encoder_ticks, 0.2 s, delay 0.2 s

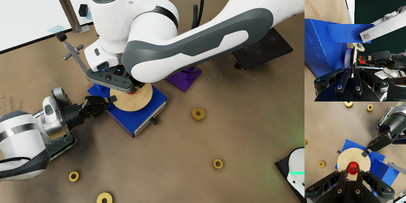R joints 11 33 39 -97 -22 121 -79, 484 -73 176, 0 0 -100, 70 71 -1, 33. L joints 0 50 -35 -111 -104 124 74, 484 -6 132, 2 -100 -3, 1 -3 100, 5. Camera 136 4 788, 39 -18 -90, -42 -91 0
2171,2421,2486,945,1794,3430,1147,33,2052,2613,1654,785,867,3464,2893,5

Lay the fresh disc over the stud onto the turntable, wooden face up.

2174,2430,2482,940,1785,3444,1152,0,2052,2613,1654,785,867,3464,2893,0
